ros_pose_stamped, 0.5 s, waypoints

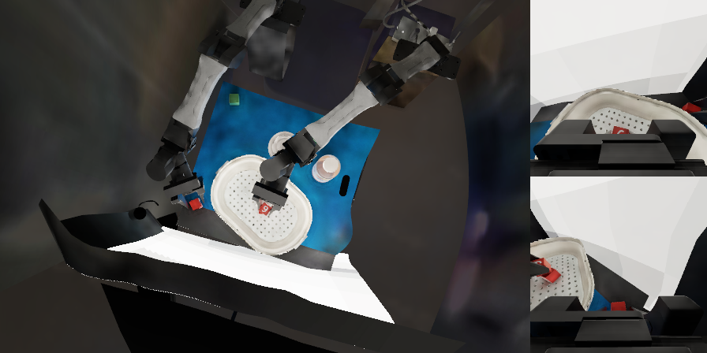R 650 -260 31, 67 56 -49, 64 -76 0, 45. L 601 -59 52, 88 -5 -48, -6 -100 -1, 29. Camera 660 -36 1505, -10 -4 -99, -34 94 0
right_pose: {position: {x: 0.6497, y: -0.2604, z: 0.0308}, orientation: {x: -0.811, y: -0.296, z: -0.474, w: 0.173}}
right_gripper: {position: 0.0447}
left_pose: {position: {x: 0.6011, y: -0.0586, z: 0.0521}, orientation: {x: 0.860, y: -0.030, z: 0.510, w: 0.010}}
left_gripper: {position: 0.0292}

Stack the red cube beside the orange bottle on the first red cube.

right_pose: {position: {x: 0.6478, y: -0.2613, z: 0.0249}, orientation: {x: -0.815, y: -0.293, z: -0.467, w: 0.178}}
right_gripper: {position: 0.0462}
left_pose: {position: {x: 0.6017, y: -0.0611, z: 0.0413}, orientation: {x: 0.862, y: -0.046, z: 0.505, w: 0.008}}
left_gripper: {position: 0.0050}
